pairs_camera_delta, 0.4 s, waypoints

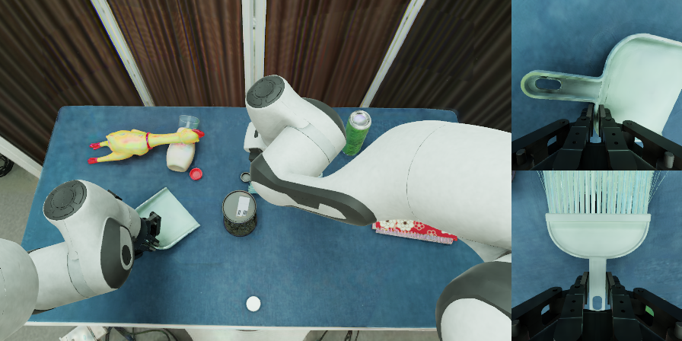R 112 1 865, 30 40 87, 19 -91 36, 19. L -245 173 835, 13 40 91, 57 -78 26, 6. Camera 873, -1 -38 -93

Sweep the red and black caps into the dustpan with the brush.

R: position x=-34 y=-42 z=+20 rotation rx=-0.8 ry=-6.2 rz=-16.2 grip=-19 | L: position x=+0 y=+0 z=+0 grip=-6
